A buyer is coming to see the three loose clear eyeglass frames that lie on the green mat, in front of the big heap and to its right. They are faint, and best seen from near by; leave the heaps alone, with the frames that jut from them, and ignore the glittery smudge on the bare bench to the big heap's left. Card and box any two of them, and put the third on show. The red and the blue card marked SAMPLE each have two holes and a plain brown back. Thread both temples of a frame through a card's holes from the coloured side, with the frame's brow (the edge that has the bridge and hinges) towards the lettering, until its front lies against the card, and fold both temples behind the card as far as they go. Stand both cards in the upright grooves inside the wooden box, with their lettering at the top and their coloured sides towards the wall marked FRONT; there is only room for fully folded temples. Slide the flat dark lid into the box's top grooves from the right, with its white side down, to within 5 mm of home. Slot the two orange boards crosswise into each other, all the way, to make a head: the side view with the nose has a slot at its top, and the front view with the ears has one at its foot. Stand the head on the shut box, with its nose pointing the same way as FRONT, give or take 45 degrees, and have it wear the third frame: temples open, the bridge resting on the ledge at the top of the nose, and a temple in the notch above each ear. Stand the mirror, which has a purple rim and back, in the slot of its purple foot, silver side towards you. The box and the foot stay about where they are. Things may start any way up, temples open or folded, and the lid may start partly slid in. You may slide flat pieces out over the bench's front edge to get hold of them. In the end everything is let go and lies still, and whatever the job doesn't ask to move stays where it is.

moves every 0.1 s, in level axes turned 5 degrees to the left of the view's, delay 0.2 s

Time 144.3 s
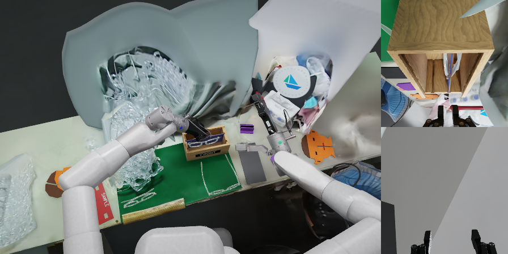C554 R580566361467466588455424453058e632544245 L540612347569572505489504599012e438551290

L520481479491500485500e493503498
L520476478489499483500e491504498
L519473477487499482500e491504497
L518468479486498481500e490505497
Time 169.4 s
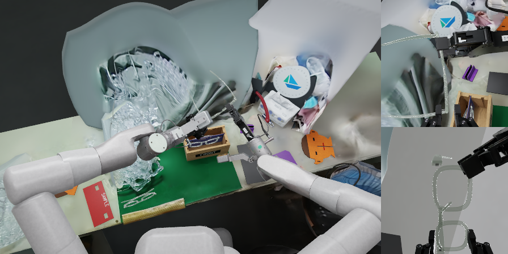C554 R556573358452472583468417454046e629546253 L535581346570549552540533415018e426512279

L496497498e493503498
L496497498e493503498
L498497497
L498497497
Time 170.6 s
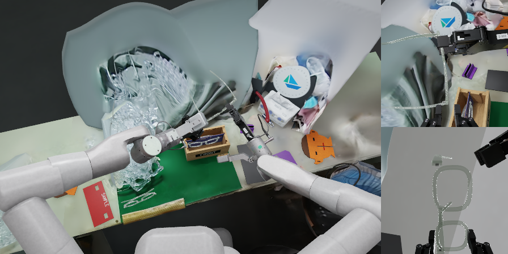C554 R556573358452472583468417454046e629546253 L531578343570549552541533415018e421512277

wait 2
L501497500499500499500e498502500
L505494499498501494500e492511502
L507488501498502488500e485524503
L504484504497502484500e478536503
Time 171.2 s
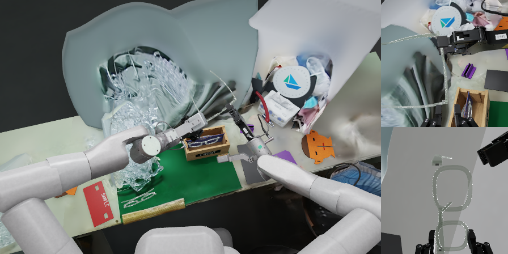C554 R556573358452472583468417454046e629546253 L532575343573546551541530414018e417516277

L496479510496500480500e472545499
L483477517497498478500e469550493
L467479525498496479500e467552486
L451484531500493481500e467551479
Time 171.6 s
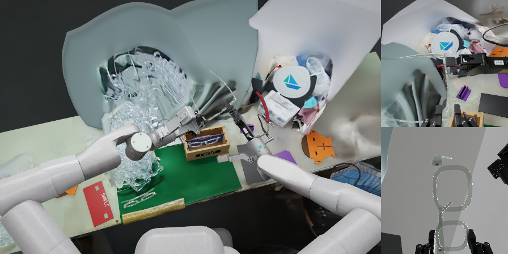C554 R556573358452472583468417454046e629546253 L531567346583529548545517412018e409529275

L436490533502490484500e468547472
L426498531502489488500e470541467
L422504527503489492500e474532465
L425508521503489495500e478524466
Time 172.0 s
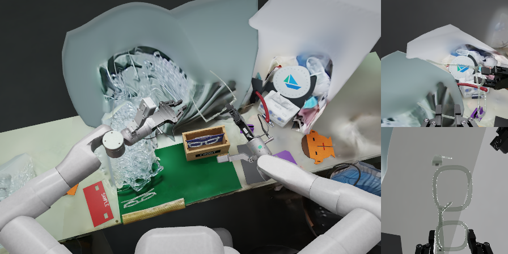C554 R556573358452472583468417454046e629546253 L508561358582509557557509418018e397546266

L435511514502490498500e483516470
L450509509502493500500e488510477
L469506505502496500500e493505486
L486503502e497502494
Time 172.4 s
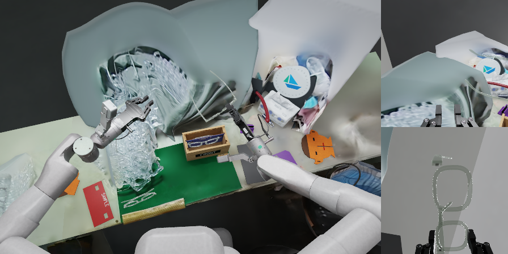C554 R556573358452472583468417454046e629546253 L481564364574503568567510427018e390554255

L497502500
hold
hold
hold
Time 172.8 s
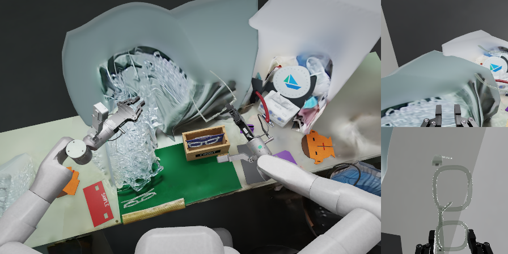C554 R556573358452472583468417454046e629546253 L479565364573502568568511427018e388555252

L497502499e499501498
L490510497499499501500e497502494
L480523495497499502500e494504487
L471535490495500503500e492506481
L461545486494499505500e491505475
L453553480494499507500e489502470
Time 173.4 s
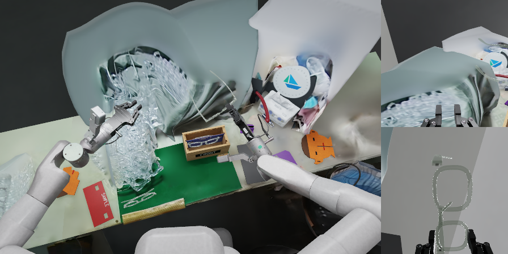C554 R556573358452472583468417454046e629546253 L473573362573506568567510427018e386556247

L449558472492500509500e489499468
L446562465491500511500e490494466
L445562458490502513500e491488467
L446561451488504514500e492482471
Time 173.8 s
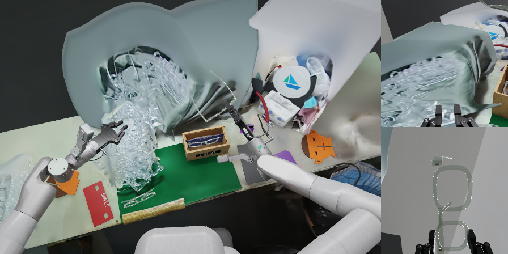C554 R556573358452472583468417454046e629546253 L451597348572524565564512424018e382554235

L446557446487505515500e494477474
L450551443487507516500e496474480
L454544442487509516500e497473485
L459537444486510515500e499473491
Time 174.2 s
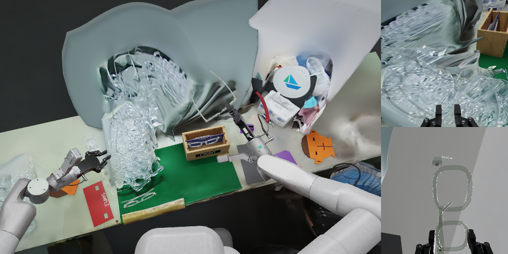C554 R556573358452472583468417454046e629546253 L431619326570550551553511416018e380546225

L464529448487510513500e500474496
L470523454488509511500e501475501
L476520459489508510500e502479503
L483513470491506507500e502485503
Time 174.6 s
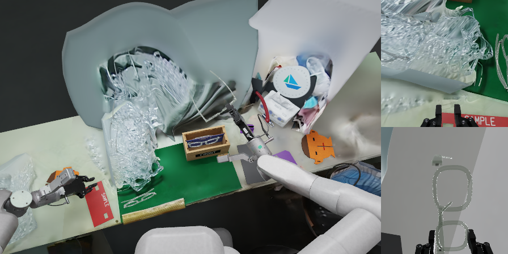C554 R556573358452472583468417454046e629546253 L418630306565569531539504408018e380538223

L490506483495504504500e501491503
L495503494498502502500e501496501
L499501498
hold
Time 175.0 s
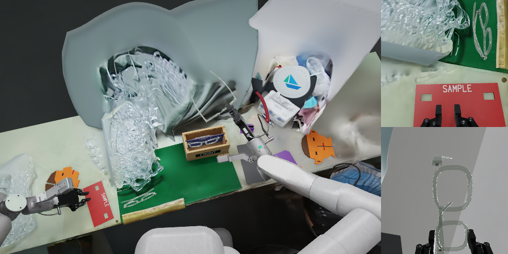C554 R556573358452472583468417454046e629546253 L414632300563574523534500406018e380533224

hold
hold
hold
L505503502500499500520
L509506504500499500520
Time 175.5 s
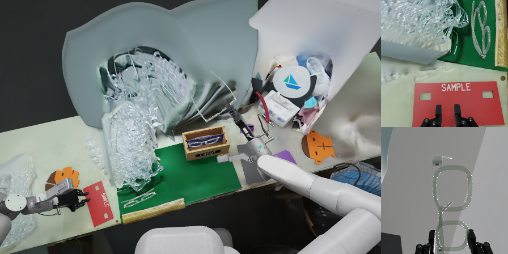C554 R556573358452472583468417454046e629546253 L414632300563574523534500406018e380534224

L513508504500500500513
L514507504
L514507504
L510505503
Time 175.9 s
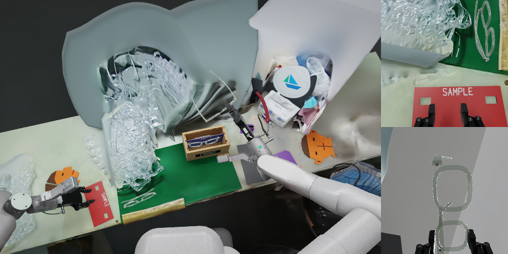C554 R556573358452472583468417454046e629546253 L418635301562575523535500406038e380537224

L511505504501500499520
L512506505501500499520
L513506505500500499513
L512505506
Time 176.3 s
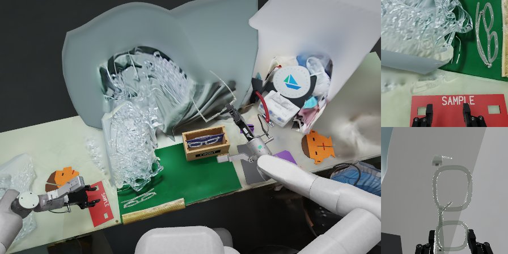C554 R556573358452472583468417454046e629546253 L422638302562575523535500406055e379541224

L512504506
L511504505
L508502503
L506503503501500499510
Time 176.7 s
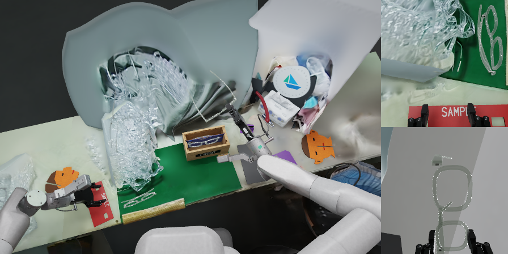C554 R556573358452472583468417454046e629546253 L426641304562575523535500406057e379546224

L505504503501500500510
L506505503500500500507
L506504503
L506503504
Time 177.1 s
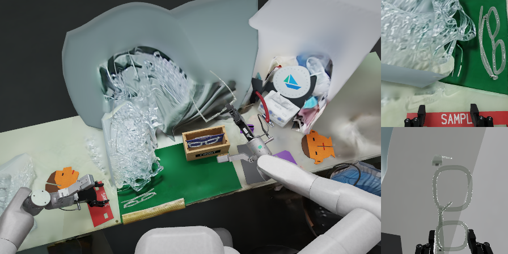C554 R556573358452472583468417454046e629546253 L429643305562575523535500406067e380550223

L504502503
L503502503
L503502503
L502502502
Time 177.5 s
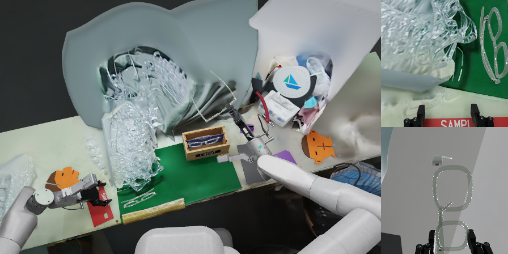C554 R556573358452472583468417454046e629546253 L430644305563575523535500406067e380553224

L501502501
L500503501
L501504501
L501505501
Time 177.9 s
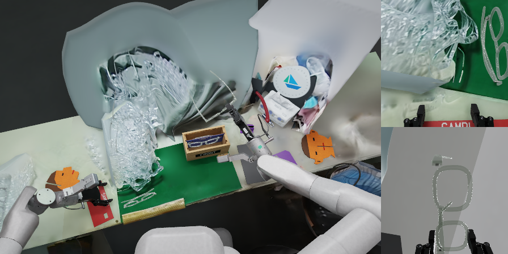C554 R556573358452472583468417454046e629546253 L431645306563575523535500406067e380554224

L500505500
L500503500
L500503500
L500504500
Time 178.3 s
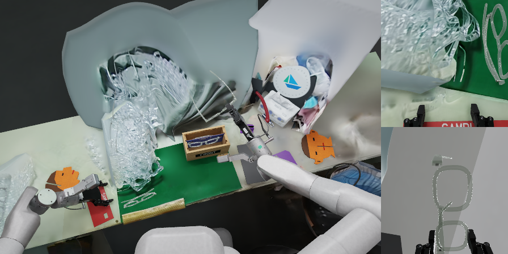C554 R556573358452472583468417454046e629546253 L431646306562575523535500406067e380556224

L501504500
L500504500
L500503499
L499503498
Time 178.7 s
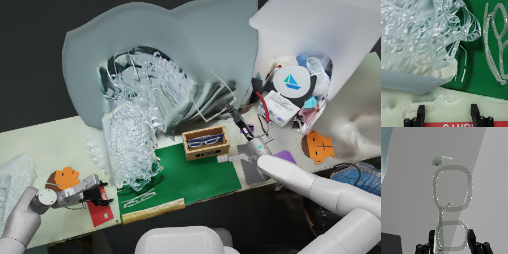C554 R556573358452472583468417454046e629546253 L431647306563574524535501406067e381556224

L499503498
L499503498
L499503498
L499503498
L499503498
L499503498
L499503498
L499503498
L499503498
L499503498
L496502496
L492501494
L488501491
L487501489
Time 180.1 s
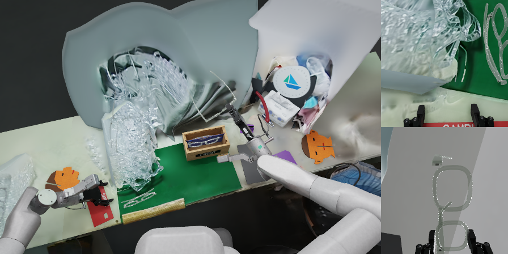C554 R556573358452472583468417454046e629546253 L429647305563574524535500406068e380555223

L487501489
L489501490
L489501490
L488501489
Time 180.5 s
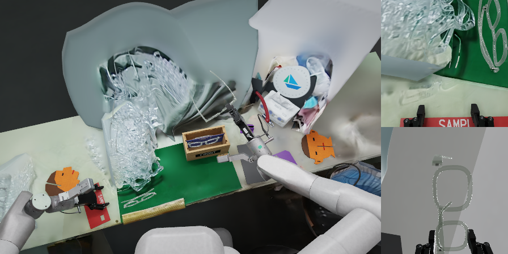C554 R556573358452472583468417454046e629546253 L426647302563574524535500406068e380550223

L487501488
L488501488
L492501492
L491501492
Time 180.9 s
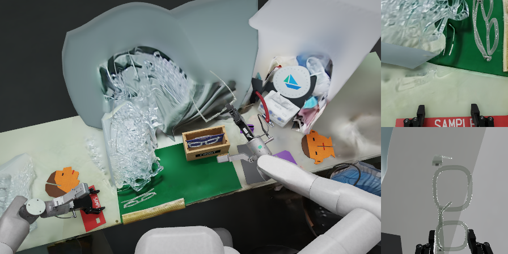C554 R556573358452472583468417454046e629546253 L421647298563574524535500406068e379546223

L489501490
L487501489
L488501488
L491501492
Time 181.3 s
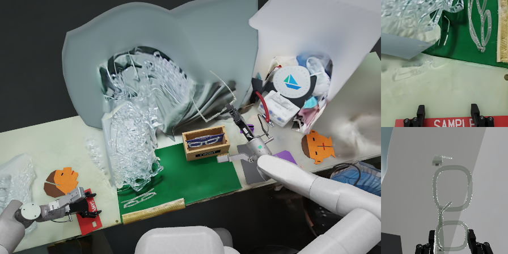C554 R556573358452472583468417454046e629546253 L417647294563574524535500406068e379541224

L496495496
L499489499
L501485502
L502486502
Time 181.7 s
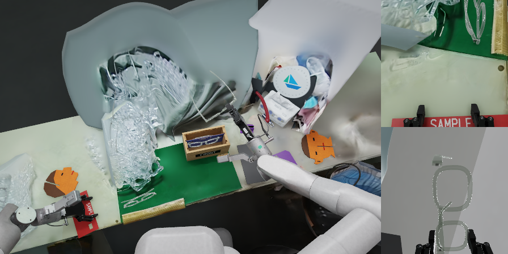C554 R556573358452472583468417454046e629546253 L416645293562575523535500406068e380538224

L501485501501501500460
L499484501501501500460
L497483501501500500470
L497483500501500500490
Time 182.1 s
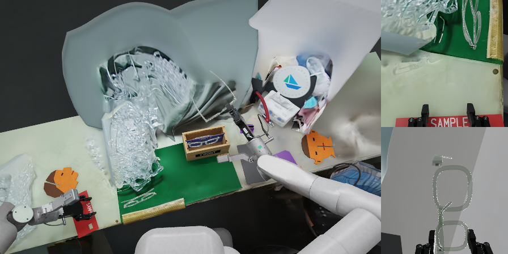C554 R556573358452472583468417454046e629546253 L415639292562575523535500406032e381531225

L497484499
L497484500
L498489500
L500494501
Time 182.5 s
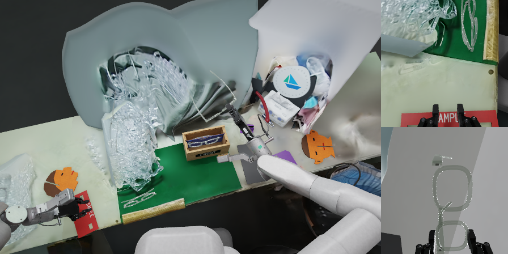C554 R556573358452472583468417454046e629546253 L414634292562575523535500406027e382526226

L502497501
L502497502
L502497502
L502497502
L501498502
hold
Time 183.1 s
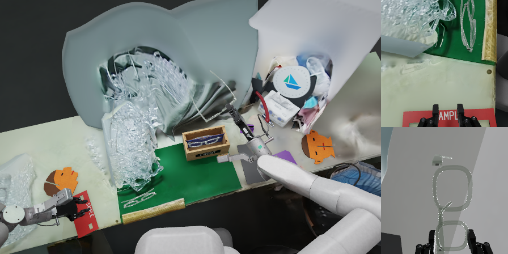C554 R556573358452472583468417454046e629546253 L414633292562575523535500406027e382524226

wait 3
L501500502e500502500
L504499508503502502500e500502501
L507498518508504504500e500502502
L513495527512505505500e500502503
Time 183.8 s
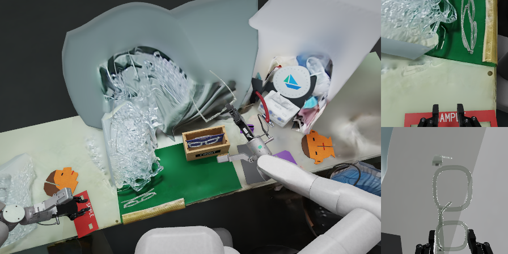C554 R556573358452472583468417454046e629546253 L414633293562575524534503406027e382524226

L519492533515507507500e500503504
L524485540519508508500e500503504
L531476547524510507500e500503505
L537467550528511506500e500504505
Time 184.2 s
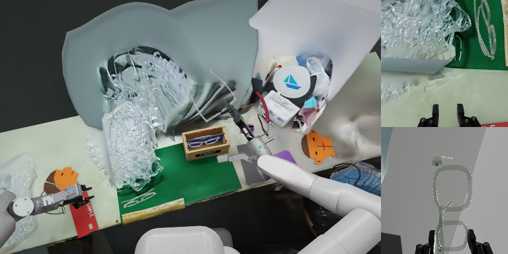C554 R556573358452472583468417454046e629546253 L420629308556574536523528407027e382525227

L544456550531511505500e500504505
L551443547533512504500e500504505
L557432540535513502500e500504505
L561422531537514500500e500505505
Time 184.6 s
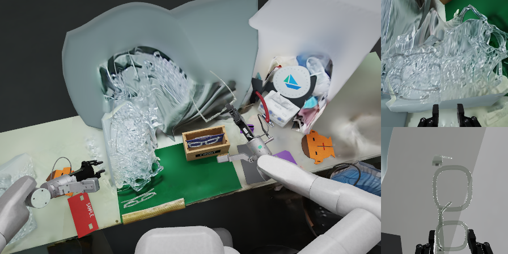C554 R556573358452472583468417454046e629546253 L437610330558558558505568427027e382526229

L563417517537515498500e500505504
L563413504537515496500e500505504
L559415490535515495500e500504504
L554421479532515494500e500504503
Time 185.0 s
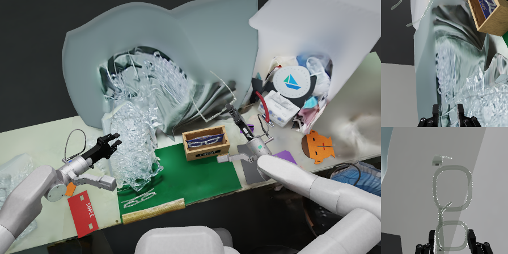C554 R556573358452472583468417454046e629546253 L464571338574516566496598481027e382528231

L546429471529514494500e500504503
L538441468524513495500e500503502
L529453469519511495500e500503502
L520467474514508496500e500502501
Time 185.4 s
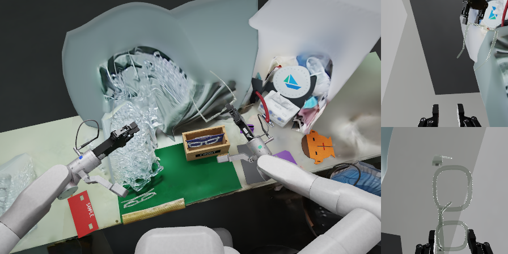C554 R556573358452472583468417454046e629546253 L482543326586486550503598521027e382529232

L511482484508505498500e500502501
L505493494503502499500e500501501
L501499498
hold
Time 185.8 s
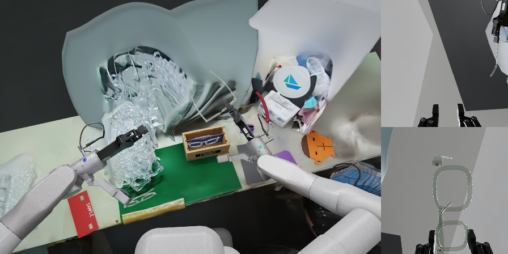C554 R556573358452472583468417454046e629546253 L486535321588479543508595531027e382530232

hold
hold
hold
L499503501e500502500
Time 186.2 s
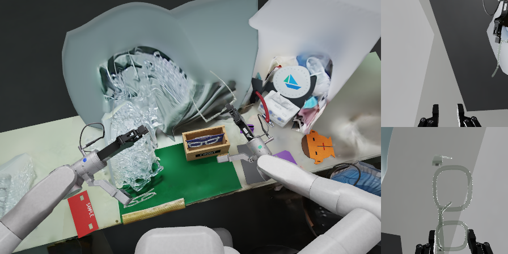C554 R556573358452472583468417454046e629546253 L486535321588479543508595531027e381531231

L493507503499498499500e498508497
L485513506497496497500e496516492
L478520508495493495500e495525487
L471528510494491494500e495532481
L466535509492489493500e496538475
